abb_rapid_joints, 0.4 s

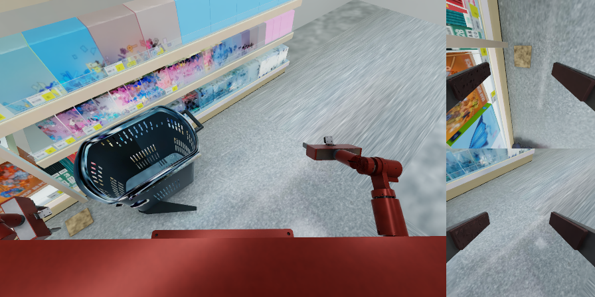R joints 112 -77 -86 -77 16 53 -8, 599 -413 393, 73 -2 -69, 0 -100 2, 94. L joints -57 -35 103 -98 -20 43 17, 322 695 278, 26 21 -94, -73 -60 -33, 94. Torso joints 323. Base. Camera 114 -1 1084, 56 0 -83, -1 -100 0
T_ROB_R: MoveAbsJ [111.6,-76.7,-86.3,-76.8,16.0,52.9,-8.3], vmax, fine, tool0;
T_ROB_R: g_MoveTo 94.0;
T_ROB_L: MoveAbsJ [-56.5,-34.8,102.6,-98.2,-20.2,43.4,16.8], vmax, fine, tool0;
T_ROB_L: g_MoveTo 94.0;
Set_torso [322.7];
Set_base [0.0,0.0,0.0];

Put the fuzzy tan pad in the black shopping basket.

T_ROB_L: MoveAbsJ [-56.5,-34.8,102.6,-98.1,-20.2,43.4,16.8], vmax, fine, tool0;
Set_torso [295.1];
